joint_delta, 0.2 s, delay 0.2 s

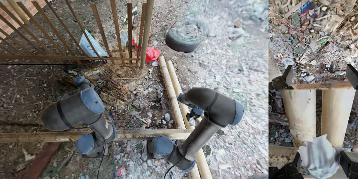R joints -122 -127 -117 -45 79 -38, 270 -641 256, -38 0 -92, 11 -99 -4, 66. L joints -60 -96 -132 -56 69 -58, 419 226 420, 0 -43 -91, 100 0 0, 88. Camera -81 -46 1445, 50 -1 -87, 2 -100 2

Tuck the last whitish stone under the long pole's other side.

R502420506573500501459 L500500500500500500499
